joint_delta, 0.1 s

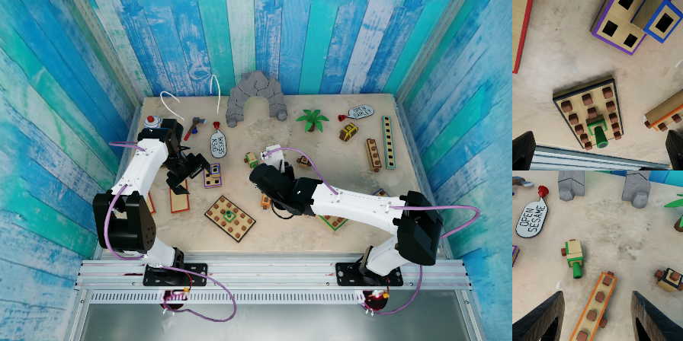R joints 63 89 65 -22 43 29, 288 -4 192, 84 13 -53, 21 -97 9, 43. L joints -3 89 73 -73 19 -41, 268 236 131, -2 -33 -95, 62 -74 24, 91. Camera -152 25 943, 49 2 -87, 0 -100 -2

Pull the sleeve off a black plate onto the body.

R555531468562575531499 L480529487469525439500
